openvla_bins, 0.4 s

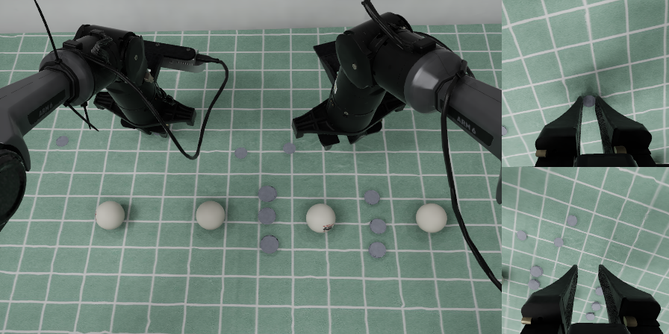R 124 -43 725, 0 35 94, 96 -26 9, 32. L -145 -62 804, 7 31 95, 97 19 -13, 18. Camera 689, -4 -47 -88

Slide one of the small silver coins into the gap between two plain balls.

123 120 127 130 126 127 82 138 169 103 129 133 137 33
